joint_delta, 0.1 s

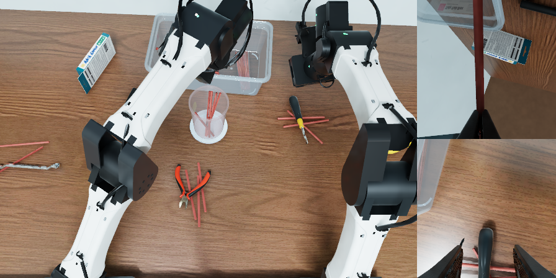R joints 4 123 104 -49 -3 -10, 505 -213 118, 38 8 -92, 23 -97 1, 41. L joints -34 139 146 -89 -50 75, 476 111 232, 48 60 -64, -88 33 -35, 3. Camera 1 -2 858, 40 1 -91, 4 -100 0

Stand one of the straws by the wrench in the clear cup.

R500500500500500500501 L471479495504459638497
